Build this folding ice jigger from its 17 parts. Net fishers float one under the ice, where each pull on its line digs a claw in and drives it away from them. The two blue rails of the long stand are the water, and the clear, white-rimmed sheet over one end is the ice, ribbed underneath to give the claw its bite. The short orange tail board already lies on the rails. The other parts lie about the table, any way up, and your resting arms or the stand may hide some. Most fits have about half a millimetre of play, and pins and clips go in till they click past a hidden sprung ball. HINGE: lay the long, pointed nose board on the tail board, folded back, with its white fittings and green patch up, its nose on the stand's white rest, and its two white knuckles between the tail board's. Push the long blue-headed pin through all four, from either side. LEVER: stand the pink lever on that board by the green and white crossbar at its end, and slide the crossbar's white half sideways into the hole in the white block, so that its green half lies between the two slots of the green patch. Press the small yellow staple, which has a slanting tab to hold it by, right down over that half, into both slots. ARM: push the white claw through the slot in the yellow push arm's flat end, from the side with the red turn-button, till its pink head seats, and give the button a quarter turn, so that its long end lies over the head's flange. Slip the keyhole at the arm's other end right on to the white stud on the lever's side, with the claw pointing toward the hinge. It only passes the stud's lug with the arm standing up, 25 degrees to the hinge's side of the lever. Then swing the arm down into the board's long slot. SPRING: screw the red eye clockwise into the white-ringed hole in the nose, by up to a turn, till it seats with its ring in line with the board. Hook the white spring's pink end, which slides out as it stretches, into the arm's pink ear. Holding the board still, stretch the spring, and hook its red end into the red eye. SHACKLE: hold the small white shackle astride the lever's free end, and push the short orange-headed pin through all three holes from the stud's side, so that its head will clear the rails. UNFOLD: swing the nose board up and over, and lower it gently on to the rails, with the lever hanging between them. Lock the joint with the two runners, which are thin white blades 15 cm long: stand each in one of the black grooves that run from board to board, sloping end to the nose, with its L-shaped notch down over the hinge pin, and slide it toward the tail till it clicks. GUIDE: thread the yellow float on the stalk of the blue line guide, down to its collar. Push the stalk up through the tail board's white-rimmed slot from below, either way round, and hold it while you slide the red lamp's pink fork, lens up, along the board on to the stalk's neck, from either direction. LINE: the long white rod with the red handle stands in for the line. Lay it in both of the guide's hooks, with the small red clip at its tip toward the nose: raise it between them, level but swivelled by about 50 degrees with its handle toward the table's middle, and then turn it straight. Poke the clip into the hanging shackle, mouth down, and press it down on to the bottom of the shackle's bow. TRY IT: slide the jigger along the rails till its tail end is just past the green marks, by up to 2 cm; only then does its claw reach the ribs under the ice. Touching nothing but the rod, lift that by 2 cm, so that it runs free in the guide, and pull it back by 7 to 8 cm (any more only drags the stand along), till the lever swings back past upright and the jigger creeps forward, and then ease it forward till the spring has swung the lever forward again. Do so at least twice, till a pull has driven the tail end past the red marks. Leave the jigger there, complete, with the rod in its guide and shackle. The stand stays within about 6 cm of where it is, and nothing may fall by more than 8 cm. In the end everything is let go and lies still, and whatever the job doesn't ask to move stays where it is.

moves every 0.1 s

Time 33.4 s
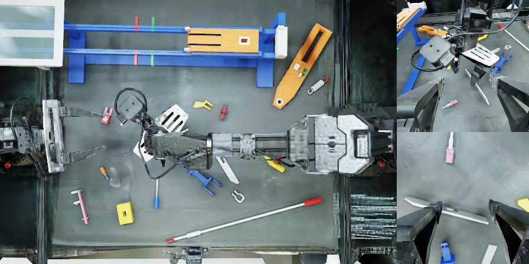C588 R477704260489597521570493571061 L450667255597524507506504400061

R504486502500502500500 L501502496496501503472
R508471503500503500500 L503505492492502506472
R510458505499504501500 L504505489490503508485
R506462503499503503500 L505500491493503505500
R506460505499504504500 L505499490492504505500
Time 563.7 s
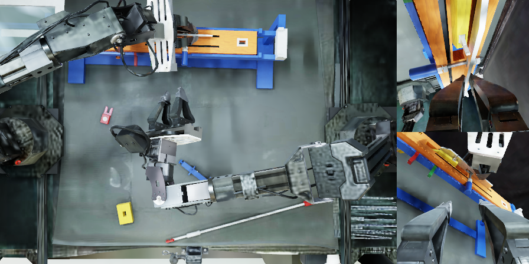C588 R488661278505521598576436510034 L500664309554581521496477597003

L500501502481500501498
L501500502478500501498
L501500502485500500498
L502499501493500499498
L502500501
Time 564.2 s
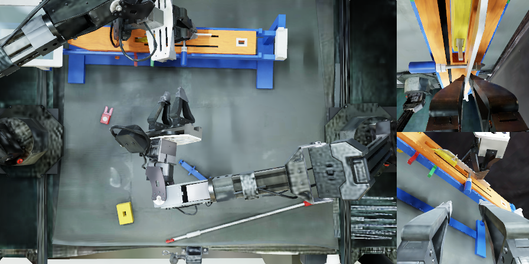C588 R488661278505521598576436510034 L500665309554584504495498600003

L502500501
L502500501
hold
L502499501
L502500501
hold
L502500501
L502499501
L502499500
L502499501
hold
L502500501
L502500501
L502500501
L503500501
L505500501
L506499501
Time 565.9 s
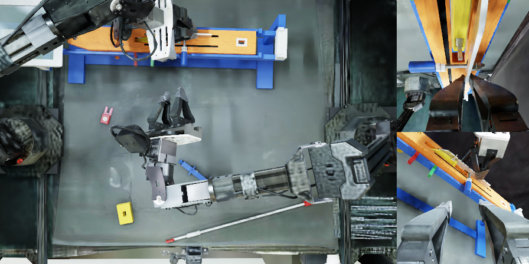C588 R488661278505521598576436510034 L500665309554584503495499600003

L507499500
L508498500
L509499499
L508499500
L508499499
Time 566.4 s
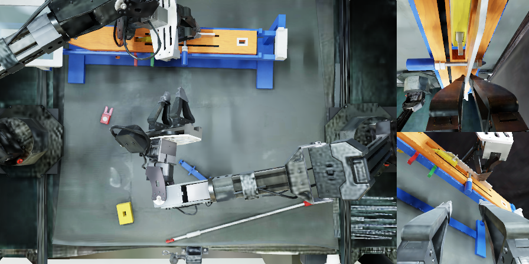C588 R488661278505521598576436510034 L502665309554584503495499600003

L508499499
L509498499
L509499499
L508499500
L508499499
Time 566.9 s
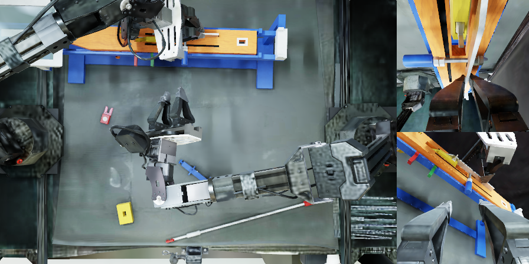C588 R488661278505521598576436510034 L504665309554584503495499600003

L508499500
L507498499
L506499499
L505498499
L505498499
L504498500
L505498499
L505499499
L505498500
L504498499
L504499500
L502500499
L500502499500500500498
L501501498
L502501499
hold
L501502498
L501501498
hold
L502502499
L501501498
L502499499
L501501498
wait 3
L501501498
hold
L502500498
L501501498499500500514
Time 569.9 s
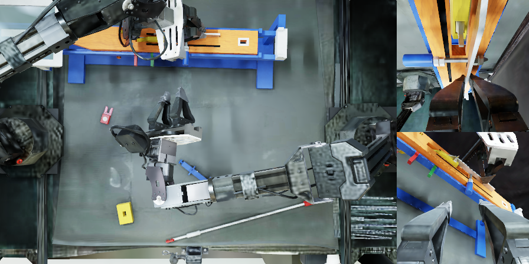C588 R488661278505521598576436509034 L505665309554584503495499600004

L501501499500500500509
L501500499500500500505
hold
hold
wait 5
R500503498496498496490 L492488499
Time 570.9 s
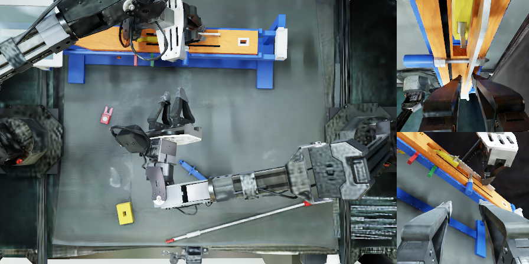C588 R488661278505522598576435510032 L505665309553585503495500600012

R500505496492497492490 L484476499
R501507496491497490495 L479467499
R501505495490497490500 L472464500504503500500
R500505494488496490500 L465467499508505502500
R499502495490497492500 L469473500508505502500
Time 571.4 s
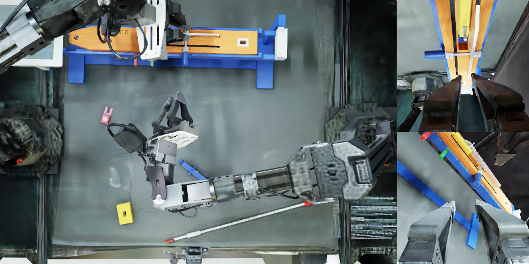C588 R488666276506534594562425523025 L495657307550587503500496600012

R499503496489496492500 L467479500510506504500
R500505496487495490500 L462482500512508506500
R499503496490496494500 L469485501509507504500
R499502496489496494500 L468485501510507505500
R499503495488495492500 L464486500511508506500
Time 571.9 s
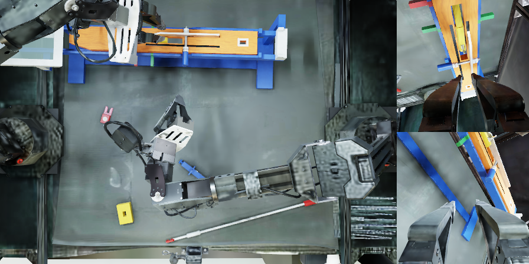C588 R489669274506548588548422540025 L482652305542590510513483598012

R500502496490496494500 L470486500509506504500
R499502497489496495500 L468486500509506505500
R499504495487494493500 L463487499511507507500
R499503496489495494500 L468488500509506506500
R499503495488494495500 L482492501505503503500
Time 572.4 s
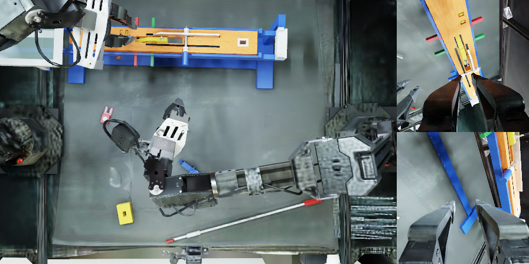C588 R489673272507561579534424556025 L469647304535592518523473593012

R499505495486492493500 L493497501503501501500
R499507493483490493500 L497498502
R499508492482490493500 L498498501
R499509492482490494500 L498496502
R500510492482489494500 L499497501
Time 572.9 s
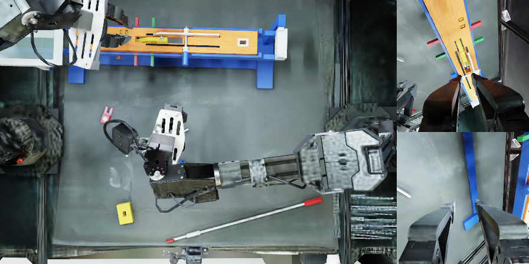C588 R489677269505578563514437577025 L468647304534592520524472593012

R500511490482488495500 L499497501
R500512490482488496500
R501514490481487497500
R502514490481487497500
R501513490481487499500
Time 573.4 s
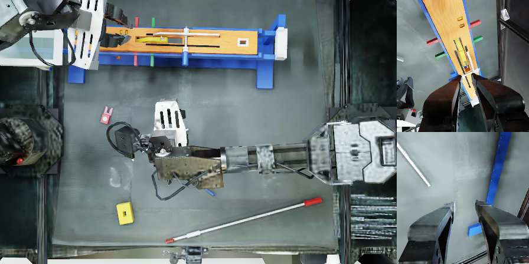C588 R489683265500592540493460591025 L468646304534592520524471593012

R501514489482487500500
R500514488482487502500
R500515488482487504500
R501515489482487505500
R500516487482487507500
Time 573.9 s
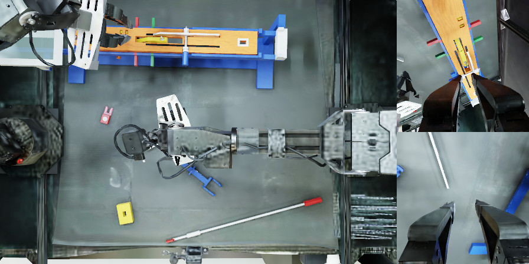C588 R489689261492599515473483595025 L468646304534592520524471593012

R500516486483487509500
R500516486484487510500
R498515489488492509500
R498515491491496506500
R498513492494497504500
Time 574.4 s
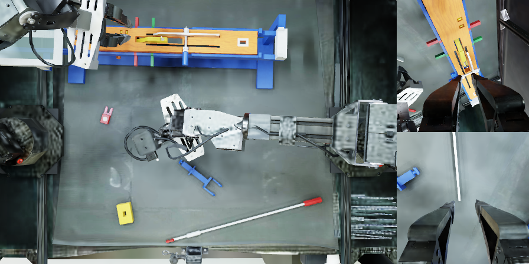C588 R488696257480598496460496592025 L468646304534592520524471593012

R499511493495498503500
R499511495496499502500
R499511496496499502500
R499510496496498502500
R499511495496498501500
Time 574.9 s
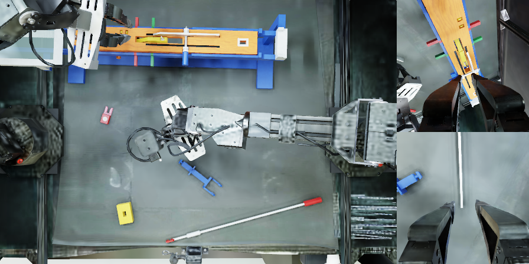C588 R487699256476597492457497590025 L468646304534592520524471593012

R500510496497500500500
R501508497
R502509497
R502508497
R502508497
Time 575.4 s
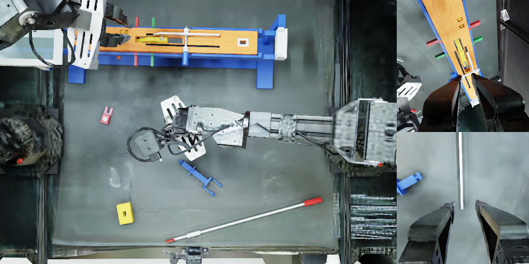C588 R487699256476597491457498590025 L468646304534592520524471593012

R501508497
R501507498
R501506499
R501504500
R501503500
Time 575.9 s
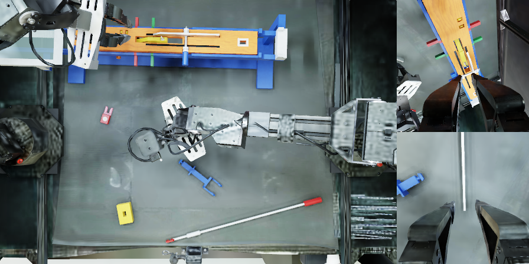C588 R488701255476597489457499590025 L468646304534592520524471593012

hold
hold
hold
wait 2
R498508499
R497514498
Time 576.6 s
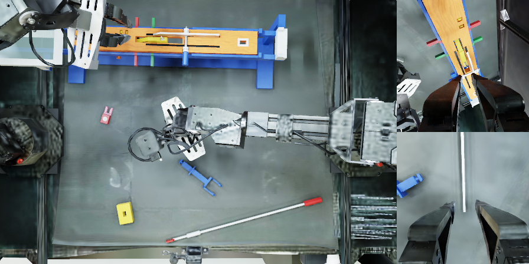C588 R487702255476597489457499590025 L468646304534592520524471593012

R497517498
R497515498
R498512496
R498510497
R498508497
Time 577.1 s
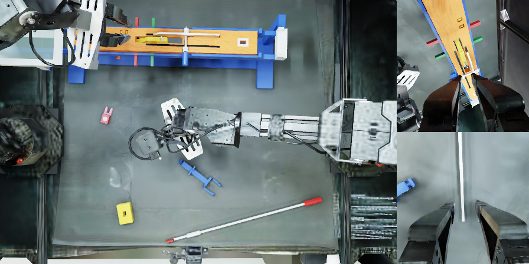C588 R486708255476597490458499591025 L468646304534592520524471593012

R498507497
R498507497
R499507496
R499505496
R499501495
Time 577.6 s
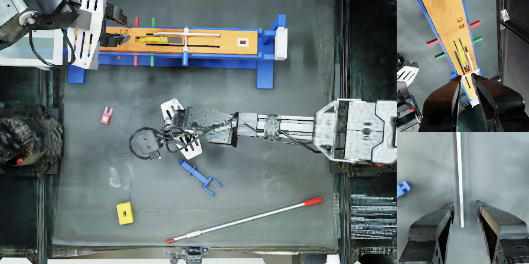C588 R486711255476597490458500591025 L468646304534592520524471593012

R499500497
R500500496
R499498496
R500500496
R499499496
R499499496
R500500497
hold
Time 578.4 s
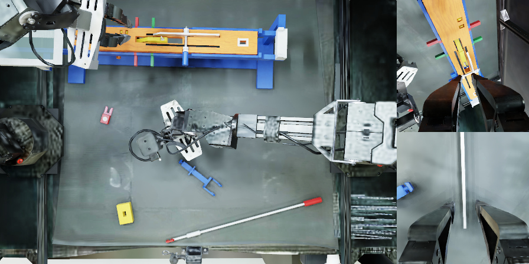C588 R486712254477597489457500590025 L468646304534592520524471593012

hold
hold
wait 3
R500499501500500500476
R500500500500499500476
R500499501500500500489
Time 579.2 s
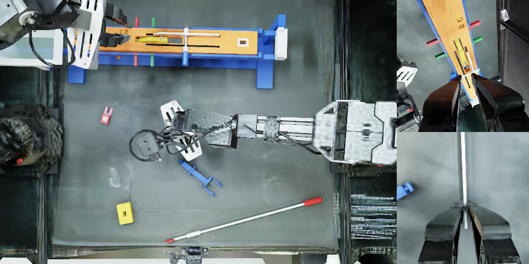C588 R486712254476597489457499590002 L468646304534592520524471593012

hold
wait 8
R500478498499501500499
R501457497
R501439498497507501499
R502430499495511502499
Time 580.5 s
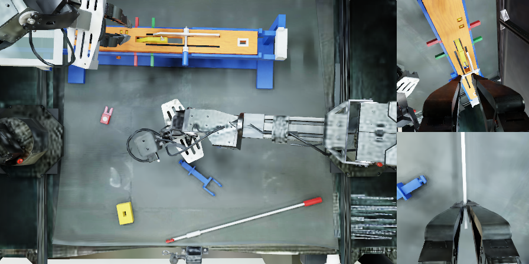C588 R488700253479597488462503592002 L468646304534592520524471593012

R505432508494514501499
R507434517493515501499
R508438530493515501499
R508440537493515502499
R508445542494514502499
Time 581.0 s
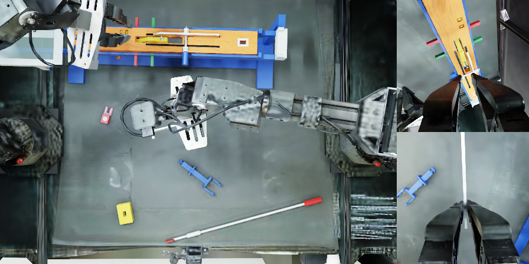C588 R492676262479596482482514597002 L468646304534592520524471593012

R509449544494512502499
R509454548495511502499
R509457550495511502499
R507465548496509502499
R506474544497508501499
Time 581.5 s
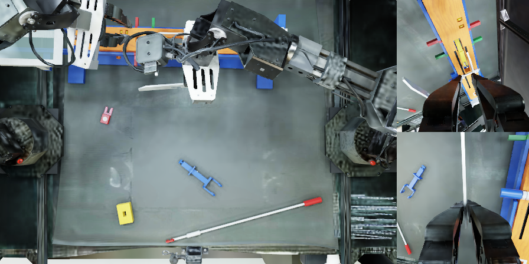C588 R497659282475595479497521598002 L468646304534592520524471593012

R504482538497506500499
R503486536497505501499
R503488535498504501499
R503490532498504501499
R502493526499503501499
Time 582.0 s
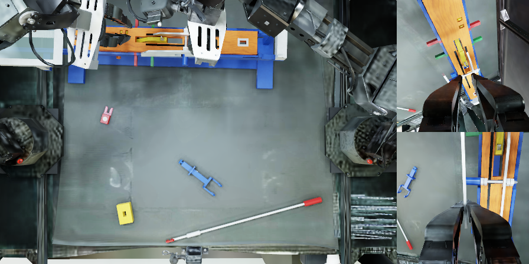C588 R499653297474594478504524597002 L468646304534592520524471593012

R500495518
R499499515
R499502513499500501499
R500502513
R500502513
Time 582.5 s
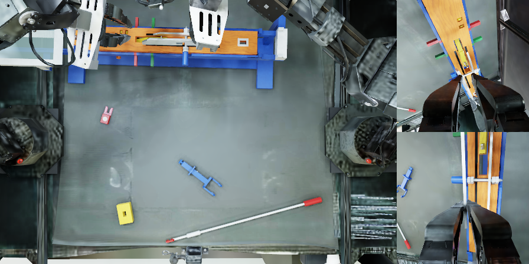C588 R500653302474594477505525597002 L468646304534592520524471593012

R500502512500501501499
R499504509
R498506505
R497506504
R499507503
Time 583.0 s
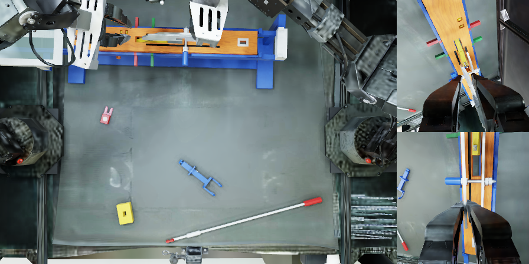C588 R500655304473594478506524597002 L468646304534592520524471593012

R500504502
R500503502
R500503502
R500502502
R500502502
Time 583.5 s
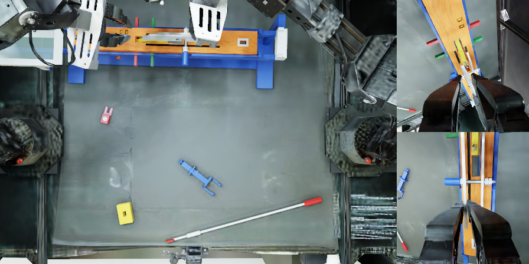C588 R500655304473594478506524597002 L468646304534592520524471593012

R500501502
hold
hold
hold
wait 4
R500505500 L500501500499500500540
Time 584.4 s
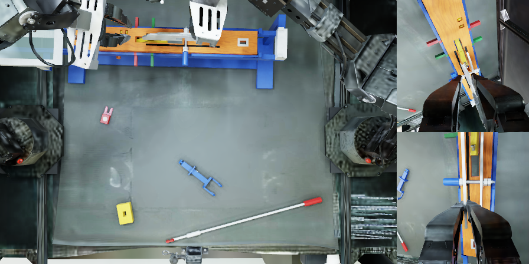C588 R500656304473594478506525597002 L468646304534592520524471593012

R500509500 L500500500500500500540
R500509500 L500500500500500500529
R501506499 L501501500500500500510
R501505499499501500499
R501505499
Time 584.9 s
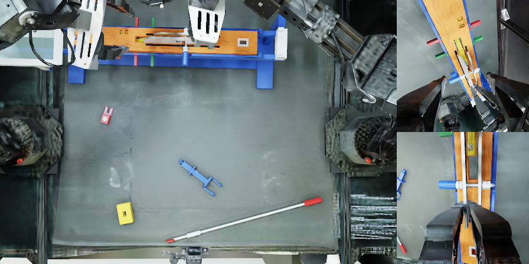C588 R499661305473594477506526596002 L468646304534592520524471593055

R500503499
R501502499
R501502500
hold
R501497499
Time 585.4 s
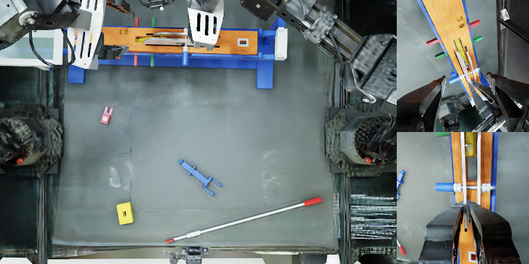C588 R499663305473593476506526596002 L468646304534592520524471593055

R501496499
R501496499
R502496500
R502496499
R502497499
R501496499
R501497499
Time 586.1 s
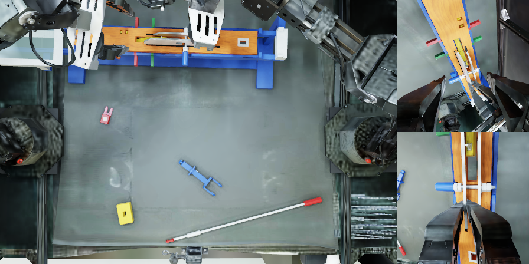C588 R499663305473593476507526596002 L468646304534592520524471593055

R501497499
R500497500
R500498500
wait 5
R499500500
R499501499
R500501498
R499502498
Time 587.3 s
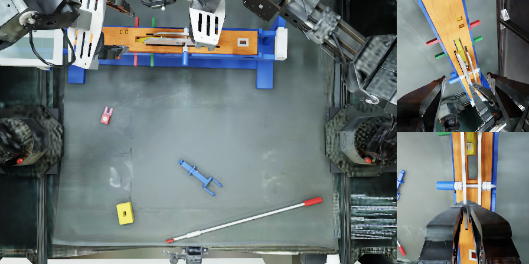C588 R499662304473593477506526596002 L468646304534592520524471593055

R500503499
R500503498
R500502499
R499501498
R499502498
hold
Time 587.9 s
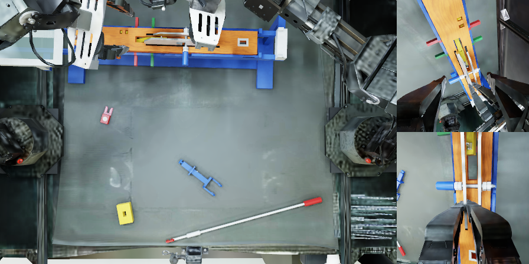C588 R499663304473593477507526596002 L468646304534592520524471593055

R500502499
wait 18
R500500499
R499500498
R499499497
hold
R500501498
R500502499
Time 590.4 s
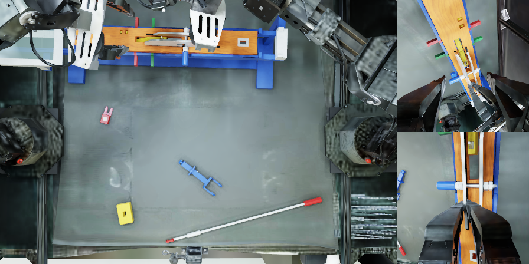C588 R499663304473593477506526596002 L468646304534592520524471593055

R500503499
R500503499
R500503499
R500504499
R499502500
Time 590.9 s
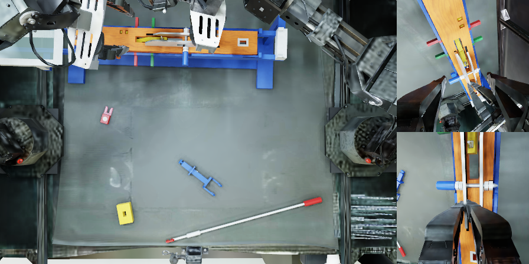C588 R500663304473593477507526596002 L468646304534592520524471593055

R500502499
R499503499
R499502500
R499502500
R499502500
R499502500
R499503499
hold
hold
R499502499
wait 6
R500502500
R500502500
R500502500
R501503500
R500502501
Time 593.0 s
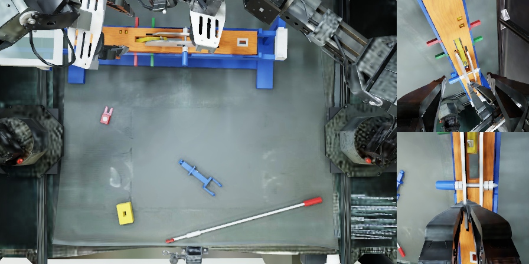C588 R499664304472593477507526596002 L468646304534592520524471593055

R501503501
R501503502
R501502503
R501503503
R501502503
R501503503
R501502503
R501502502
R502503503
R501502502
R501502502
R501503502
R501502503
R502502503
R502502504
R502502505
R502502505
R502502505
R502502505
R503503507
R503503507
R502503506
R503502506
R503502506
R502503506
R502502506
R503501507
R502502506
R502502506
R502501506500502500499
R503501505
R503501506
R503500506500503500499
R503501506500503500499
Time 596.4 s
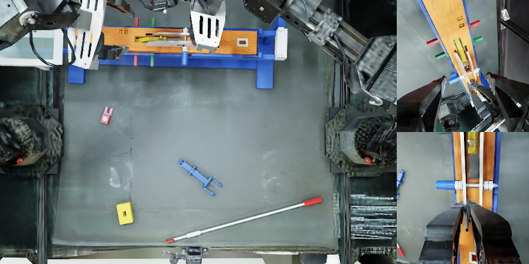C588 R499664304472593477506526596002 L468646304534592520524471593055

R503501507501504500499
R503501506501503500499
R503501506
R502500505
R502501506
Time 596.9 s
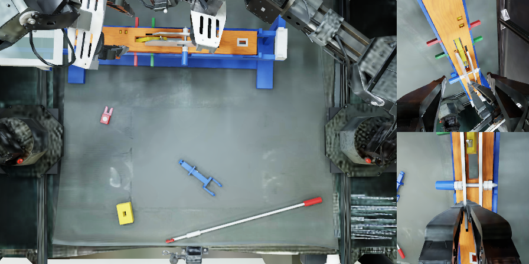C588 R499664304471593477507526596002 L468646304534592520524471593055

R503501506
R503501505
R503501507
R503501506
R502501505
R503501505
R503501505
R503501506
R503501506
R503501505
R503500505
R503501505
R502501505
R502500506
R503501507
R503501507500503499499
R504501507500503499499
R504501506
R503500506
R503501506
R503500506
R503500506
R502501505
R502500505
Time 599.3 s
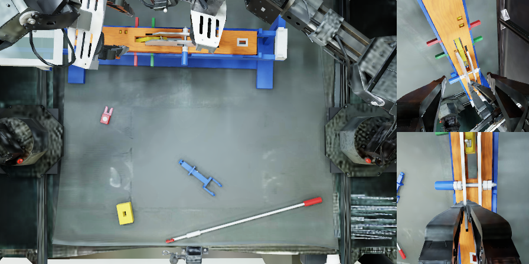C588 R500664304471593477508526596002 L468646304534592520524471593055

R502500504
R502499503
R502500503
R502499503
R501500503
R501500502
R501499502
R501499503
R501500502
R501500503
R501499503
hold
R501499502
R501500502
R501500502
R501499502
R501500502
R501500500505500500499
R501500499509500499499
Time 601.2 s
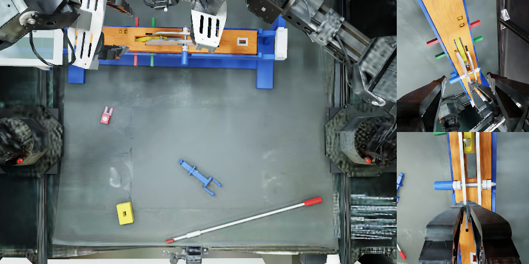C588 R500664305471593478509526596002 L468646304534592520524471593055

R501500498511500499499
R501500497511500499499
R500500496511500499499
R500500496511499499499
R500500495511499499499
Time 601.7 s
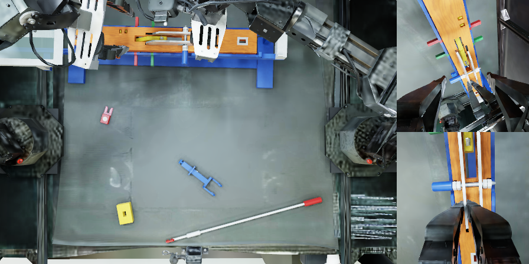C588 R500665304472596493510510599002 L468646304534592520524471593055

R500499496511499499499
R500501496508499500499
R500500496505499500499
R499500496
R499502496
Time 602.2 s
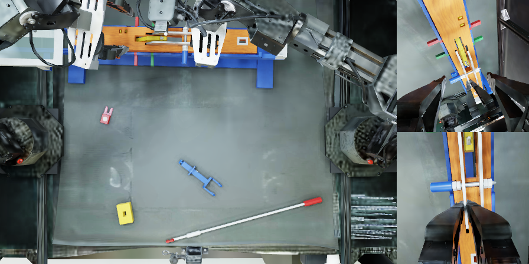C588 R500666304472596500510503599002 L468646304534592520524471593055

R499501496
R500501496
R499501496
R499500496
R500500495
R499500495
R499500496
R499500496
R499500495
R500501496
R500500496
R500501496
R500500497
R500500496
R500500496
R499500496
R501500496
R503500495
R503500495
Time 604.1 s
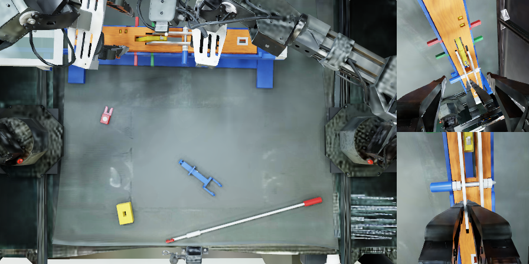C588 R500666304471596501510502599002 L468646304534592520524471593055

R504500494
R505499494
R506500495
R505499494
R506500494
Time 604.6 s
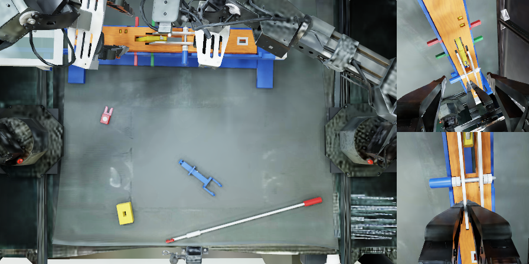C588 R502666304472596502511501599002 L468646304534592520524471593055

R506499495
R506499495
R506499495
R506499493
R506500495
